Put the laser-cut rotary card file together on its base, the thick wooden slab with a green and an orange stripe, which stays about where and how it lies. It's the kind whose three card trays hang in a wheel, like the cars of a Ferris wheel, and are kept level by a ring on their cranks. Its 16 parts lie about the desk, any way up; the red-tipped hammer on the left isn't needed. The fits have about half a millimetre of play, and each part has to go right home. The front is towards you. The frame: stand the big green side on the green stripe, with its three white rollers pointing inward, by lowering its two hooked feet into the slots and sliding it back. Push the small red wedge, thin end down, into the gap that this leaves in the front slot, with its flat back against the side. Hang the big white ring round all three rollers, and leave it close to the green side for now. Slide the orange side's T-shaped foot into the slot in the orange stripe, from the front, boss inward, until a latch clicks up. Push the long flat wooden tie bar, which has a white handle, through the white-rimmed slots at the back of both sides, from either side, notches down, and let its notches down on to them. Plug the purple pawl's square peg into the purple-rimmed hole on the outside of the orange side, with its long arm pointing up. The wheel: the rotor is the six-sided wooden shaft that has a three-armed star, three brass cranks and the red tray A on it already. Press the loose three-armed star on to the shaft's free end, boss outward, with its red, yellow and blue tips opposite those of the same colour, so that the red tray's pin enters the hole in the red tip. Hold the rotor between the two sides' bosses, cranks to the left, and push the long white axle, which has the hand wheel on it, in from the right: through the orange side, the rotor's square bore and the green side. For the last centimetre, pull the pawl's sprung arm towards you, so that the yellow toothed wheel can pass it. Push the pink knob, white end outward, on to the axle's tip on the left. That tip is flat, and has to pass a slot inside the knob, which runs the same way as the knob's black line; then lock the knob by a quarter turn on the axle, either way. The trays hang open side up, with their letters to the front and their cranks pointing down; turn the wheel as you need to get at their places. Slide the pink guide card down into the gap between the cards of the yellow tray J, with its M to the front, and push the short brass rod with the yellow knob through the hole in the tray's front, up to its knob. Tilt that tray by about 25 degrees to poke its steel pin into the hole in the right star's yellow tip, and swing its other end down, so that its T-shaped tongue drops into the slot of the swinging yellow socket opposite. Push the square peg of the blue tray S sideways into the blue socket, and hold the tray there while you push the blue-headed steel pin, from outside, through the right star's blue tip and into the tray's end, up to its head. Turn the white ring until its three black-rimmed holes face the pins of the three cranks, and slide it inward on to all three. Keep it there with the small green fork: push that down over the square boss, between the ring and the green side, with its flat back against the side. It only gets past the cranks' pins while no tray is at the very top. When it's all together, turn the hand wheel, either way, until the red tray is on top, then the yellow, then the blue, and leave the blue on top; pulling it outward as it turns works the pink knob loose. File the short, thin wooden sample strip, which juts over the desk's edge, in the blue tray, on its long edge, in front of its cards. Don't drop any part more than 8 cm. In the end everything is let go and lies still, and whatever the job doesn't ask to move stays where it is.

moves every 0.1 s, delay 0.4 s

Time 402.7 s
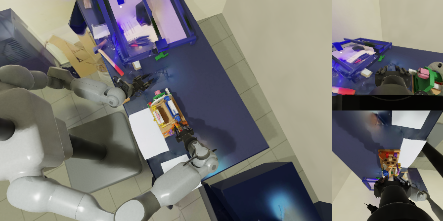C576 R518781301468571563412502453024e472701203 L484811381557550565575500434038e356780362

L502520533502493499500
L501518532502493500500
L502510520502496500500
L502508516502497500500
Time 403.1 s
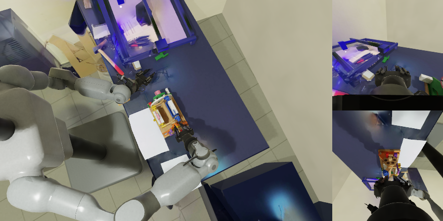C576 R518781301468571563412502453024e472701203 L485818393552546572581501441038e358780361

L502508515501497499500
L502508516501497499500
L501506514501497500500
L501505511
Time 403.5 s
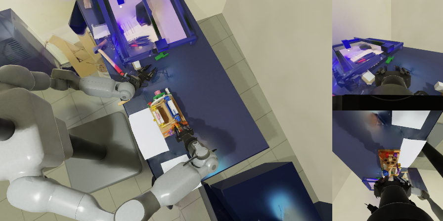C576 R518781301468571563412502453024e472701203 L486824403547544577585502447038e362780359

L501503508501498500500
L500503508
L501503506
L501502507501499499500
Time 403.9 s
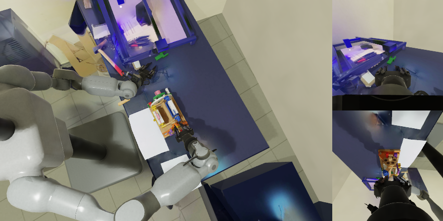C576 R518781301468571563412502453024e472701203 L486827409545543579586502450038e364780359

L501502507
L500503506501498500500
L501501503e504497505
Le502497505
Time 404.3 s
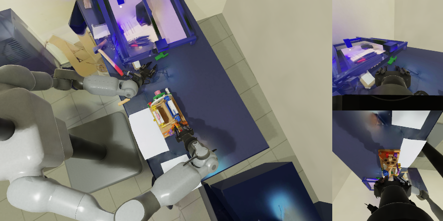C576 R518781301468571563412502453024e472701203 L487828411544541580587502451038e366779359

L500498502
L499500502
L499500502
hold
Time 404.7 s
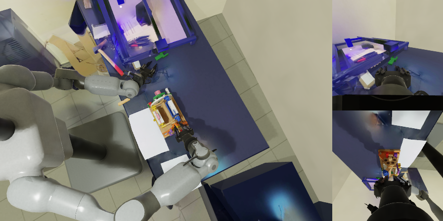C576 R518781301468571563412502453024e472701203 L487829412542541581588502453038e367779360

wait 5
L505504511
L508508520499501500500
L506508519
L504507516
L506508511
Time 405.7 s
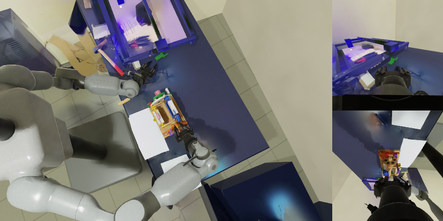C576 R518781301468571563412502453024e472701203 L488829414543541581588502452038e368778361

L505505507
L505503498
L507502492
L507501491
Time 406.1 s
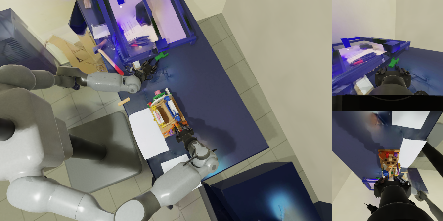C576 R518781301468571563412502453024e472701203 L490832420543541580588502452038e370777362

L504501494
L503501496
L504501494
L505500493
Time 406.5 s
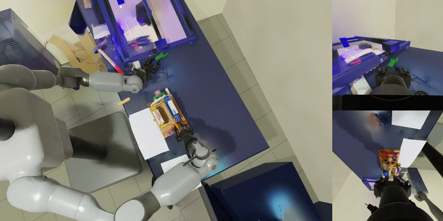C576 R518781301468571563412502453024e472701203 L492833420543541580588502452038e373777362

L505500493e505497503
L504500494e505497504
L503500497
hold
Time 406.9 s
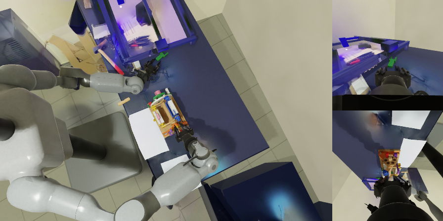C576 R518781301468571563412502453024e472701203 L493833419543541581588502452038e374777361

hold
hold
hold
hold
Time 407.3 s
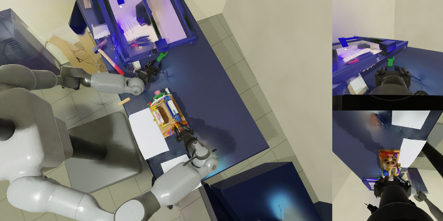C576 R518781301468571563412502453024e472701203 L494833417543541580588502452038e375776362

hold
L501500501497503502500
L501501504494505504500
L500498509494504504500
L500498508494504504500
L502498506494505503500
L501497508494505503500
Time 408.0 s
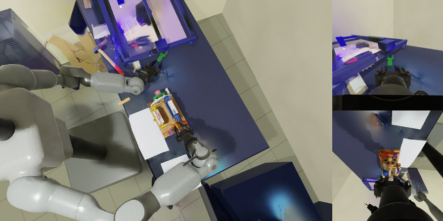C576 R518781301468571563412502453024e472701203 L495834417544545578586503449038e375776363

L500498506497503502463
L501496504499501500463
L500499500500500500475
L499499501500500500478
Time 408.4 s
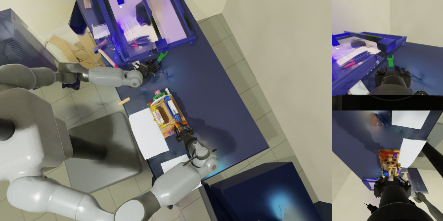C576 R518781301468571563412502453024e472701203 L495834419546555570582503443038e373774367

L499500501500500500478
L499500501500500500478
hold
hold
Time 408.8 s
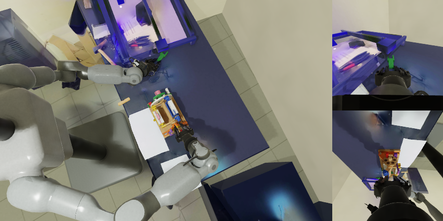C576 R518781301468571563412502453024e472701203 L495833420547556568581502442024e372773369

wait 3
L501496487
L502491473
L506489462500503499490
L507490460500505498490
L504492468501504498490
L505489476502509496490
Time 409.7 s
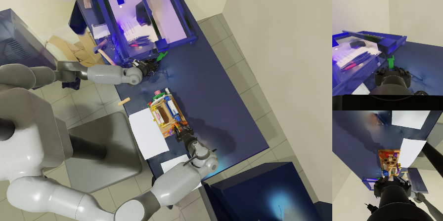C576 R518781301468571563412502453024e472701203 L494832418546556569582503443024e371774369

L504485484504515493490
L500484493506517493490
L500486493507517495490
L502486493508517496490e477491517
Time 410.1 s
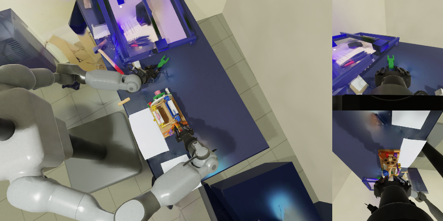C576 R518781301468571563412502453024e472701203 L498827403554554565576500436024e367775368

L501488494510516497490e479490516
L500490495511515498490
L501490495511516499490
L501491495512515499490
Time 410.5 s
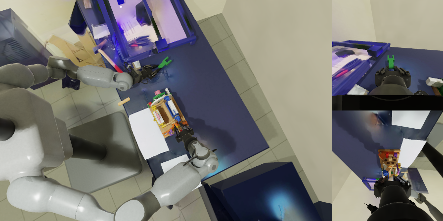C576 R518781301468571563412502453024e472701203 L498822401571543555561502421024e358772375

L500490496513514498490
L501490494512515498490
L501490496513514498490
L502489497514513498490
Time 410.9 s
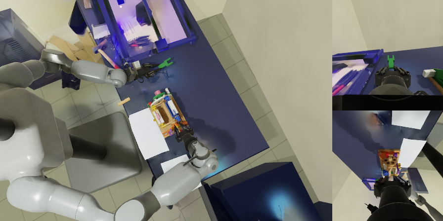C576 R518781301468571563412502453024e472701203 L498817400585532542539516409024e351766383

L501491495513513498490
L501490497513513497490
L501490497514513497490
L501490497515512497490
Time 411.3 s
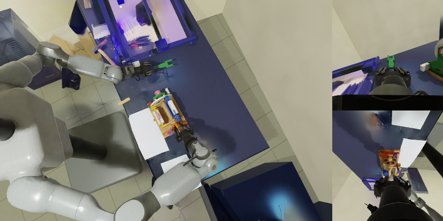C576 R518781301468571563412502453024e472701203 L499812397593522529521533408024e348761389

L501489497515512496490e498494505
L501489496514511496490e499495504
L500490499514510496490
L501489497515511496490
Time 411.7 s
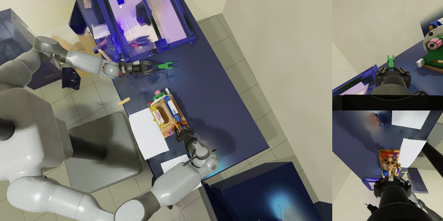C576 R518781301468571563412502453024e472701203 L499808395598513514506551414024e347756393

L501489497516510496490
L501488496516510496490
L501488495515510496490
L501487496516509495490
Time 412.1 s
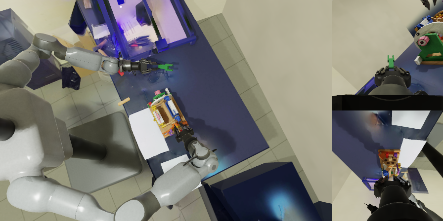C576 R518781301468571563412502453024e472701203 L499803393600506501497566425024e347754395

L501487495516509495490
L501487494516509496490
L501486495516509496490
L501486494516509496490
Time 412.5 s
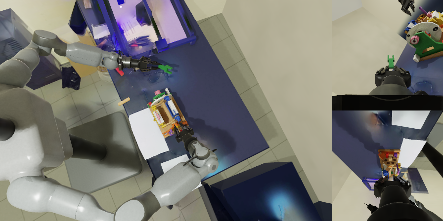C576 R518781301468571563412502453024e472701203 L500798390599502487491582443024e348750398

L501487493516509496490e503496503
L502486492516510496490e503496503
L502486493516509496490
L502490498509505497490
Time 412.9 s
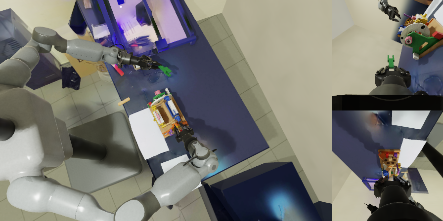C576 R518781301468571563412502453024e472701203 L500793387597501474490593466024e349747400

L501496500
hold
hold
hold
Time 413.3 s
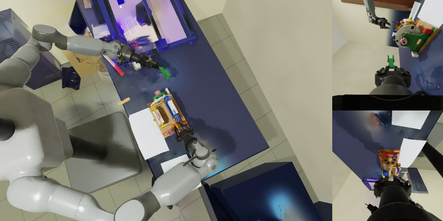C576 R518781301468571563412502453024e472701203 L500789384593503462492599488024e350745401

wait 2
L500495495507504499490
L500491491514508498490
L501486492516509497490
L500487492516509497490
L499489491516510497490
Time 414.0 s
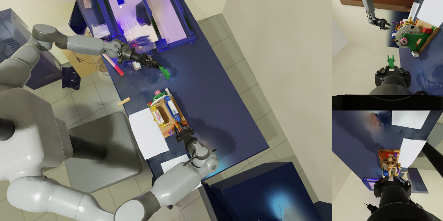C576 R518781301468571563412502453024e472701203 L500788383592504460492599491024e351744402

L500489491516510497490
L501490492516509497490
L500491492516509497490
L499491491516510497490
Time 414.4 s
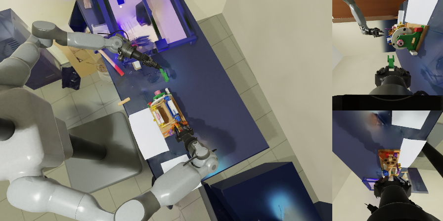C576 R518781301468571563412502453024e472701203 L500785379586511450496599515024e353741404

L499491491516510497490
L500491491515510497490
L500492491515511497490e511484506
L500492491515511496490e512482506
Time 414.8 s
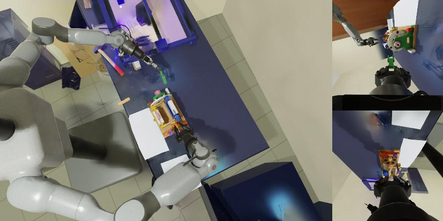C576 R518781301468571563412502453024e472701203 L500782375579520442504592538024e356737405

L500494493516511496490
L500495493516511496490
L500493491515511496490
L500494490514511495490
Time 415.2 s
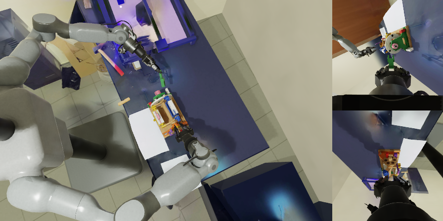C576 R518781301468571563412502453024e472701203 L499779370570531436516581556024e359732407

L500494490514512495490
L501495489513512495490e513484502
L501494490513512494490e513483502
L500496492514512494490
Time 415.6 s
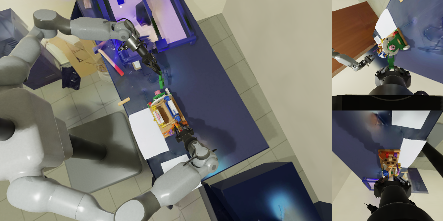C576 R518781301468571563412502453024e472701203 L499777367560544433532563571024e364726408

L500496491514512494490
L500495489513513494490
L500495489512513494490
L501495490512513493490
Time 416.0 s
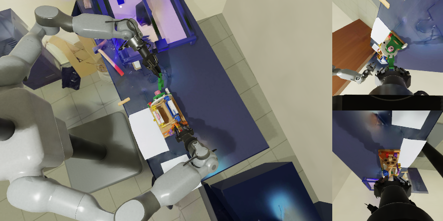C576 R518781301468571563412502453024e472701203 L498776363552553433549545574024e369721409

L500496491512513493490
L500496490512514493490
L500496489512514493490
L500495488512514494490
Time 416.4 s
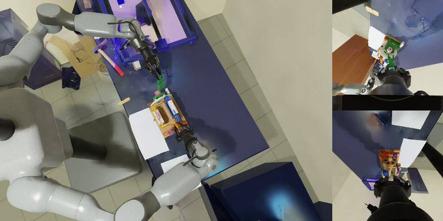C576 R518781301468571563412502453024e472701203 L498775359545560434564528571024e373718409

L499496487512514494490
L500495483512514495490
L499495481512513497490
L500495485507508498490
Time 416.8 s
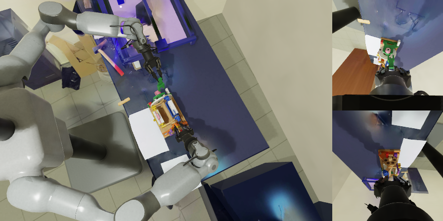C576 R518781301468571563412502453024e472701203 L498774356539568438579510560024e378714408

L499496488504502501490
L498499491504499504490
L500496487503500503490
L500497490503501503490
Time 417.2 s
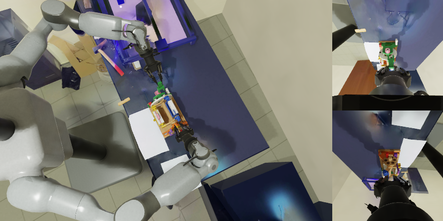C576 R518781301468571563412502453024e472701203 L498772350532576443589496545024e383710407

L499499494503500503490
L500498494
L500499494502500501490
L499499493502500502490
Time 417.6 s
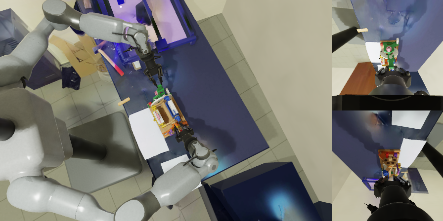C576 R518781301468571563412502453024e472701203 L497771346529580447589498545024e386708406

L500498493502500502490
L500499496
hold
hold
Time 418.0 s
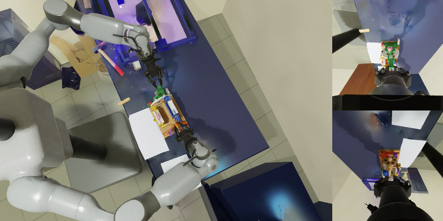C576 R518781301468571563412502453024e472701203 L497771344526582450589499545024e388706405

hold
L500506500498500499490
L500512500496500498490
L499516499496500498490
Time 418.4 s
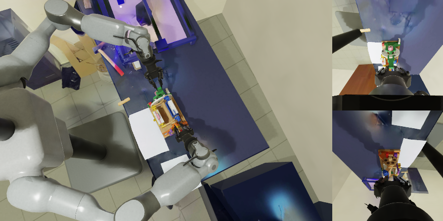C576 R518781301468571563412502453024e472701203 L497771343525584451589500545024e390706404

L501515499
L501507498
L501506499
L501508499
L500507499
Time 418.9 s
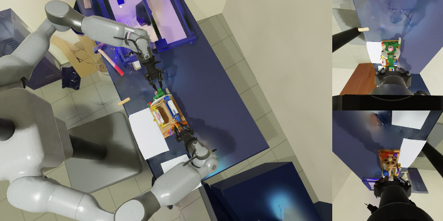C576 R518781301468571563412502453024e472701203 L497775342527581448589499545024e389708405

L500506500
L501506500
L500508500
L500506500
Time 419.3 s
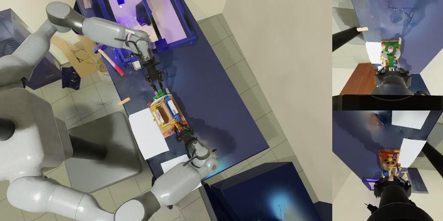C576 R518781301468571563412502453024e472701203 L497778342527581448589499545024e389710404

L500505500501500501490
L501506499503500502490
L500506499504500502490
L501502499
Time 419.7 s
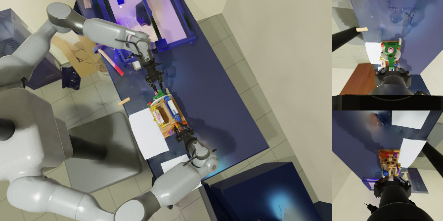C576 R518781301468571563412502453024e472701203 L497780342527581448589499545024e389711404

hold
hold
hold
hold
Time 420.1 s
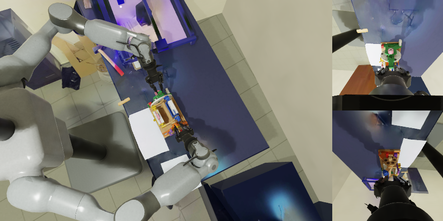C576 R518781301468571563412502453024e472701203 L498782342525583451589499545024e391710403

L500505500
L500510500501500500490
L500512501
L499509501
L499507501
L500507501501499500490
L499508501
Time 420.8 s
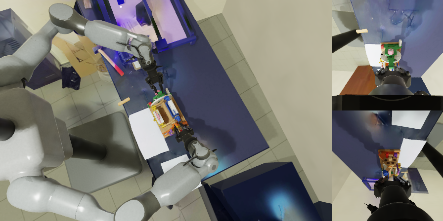C576 R518781301468571563412502453024e472701203 L498784341525584451589499545024e391711403

L499508501
L500508501
L500507501
L500504501
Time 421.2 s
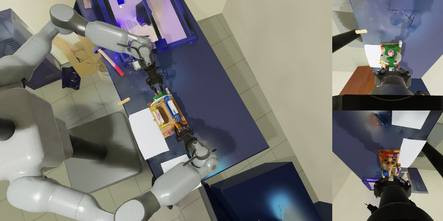C576 R518781301468571563412502453024e472701203 L498786341526584452589499545024e391712403

L500502501
hold
hold
hold
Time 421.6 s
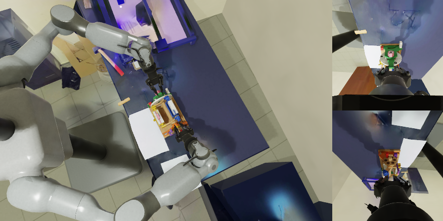C576 R518781301468571563412502453024e472701203 L498788341526584452589499545024e391712403

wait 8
L500501500501500501514
L500500500
L500499500500500500506
L500497499
L500497499
L500498499
L500497499
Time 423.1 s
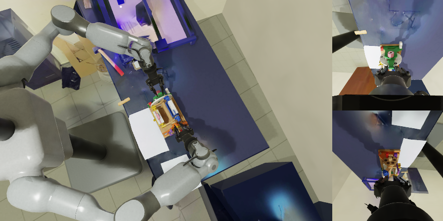C576 R518781301468571563412502453024e472701203 L498789342525585453589499545034e392712402

L500498499
L494482509
L489465519
L496472516
L500489504
L498502497
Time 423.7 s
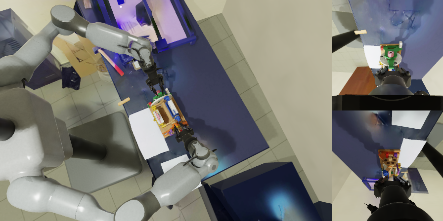C576 R518781301468571563412502453024e472701203 L496787342524584452589500545031e390711403

L499502499
L499502499
L499502499
hold
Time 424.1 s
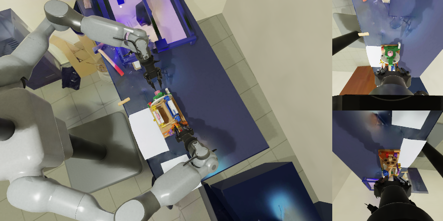C576 R518781301468571563412502453024e472701203 L495779347526584453589498546031e387708405

hold
hold
hold
L488502492497494498500
L476503484495487496500
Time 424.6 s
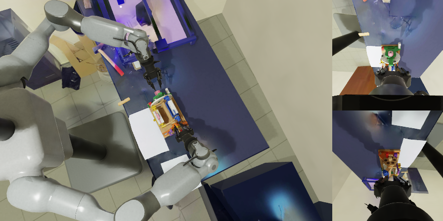C576 R518781301468571563412502453024e472701203 L495780346526584453589499545031e385709406

L476504486496492498500
L477502480496493497500
L478502481495486495500
L477505485496492498500
L481507481495493497470e479504503
L486508482494486494470e476507503
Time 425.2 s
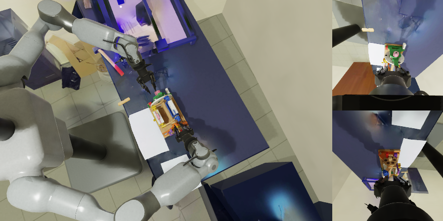C576 R518781301468571563412502453024e472701203 L488781342535581452582498557031e376713409

L479523475494485496481
Re501494503 L485525470493486496500
Re501493503 L492514481496493498500
R508510491495500498509 L496516483496493498500
